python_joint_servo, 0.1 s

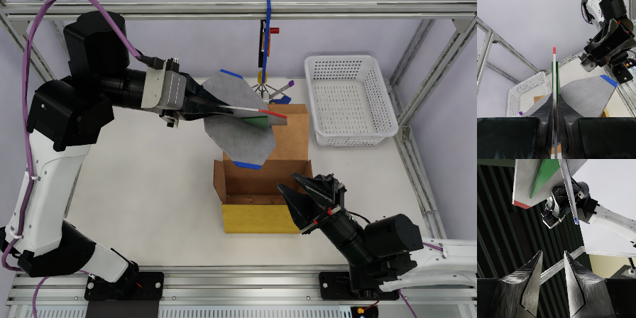R joints 87 32 30 35 35 111, 80 -79 466, 60 66 45, -27 69 -67, 26. L joints -34 85 129 -57 62 42, 174 22 539, -11 -99 -12, -86 15 -49, 3. Camera -167 1 954, 51 1 -86, 0 -100 -1
right.servo_j([1.524, 0.567, 0.521, 0.619, 0.605, 1.934])
right.gripper.move(0.026)
left.servo_j([-0.597, 1.486, 2.251, -0.999, 1.082, 0.730])
left.gripper.move(0.003)

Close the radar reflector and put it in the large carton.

right.servo_j([1.523, 0.571, 0.477, 0.612, 0.692, 1.859])
left.servo_j([-0.596, 1.482, 2.257, -1.005, 1.070, 0.710])
left.gripper.move(0.000)
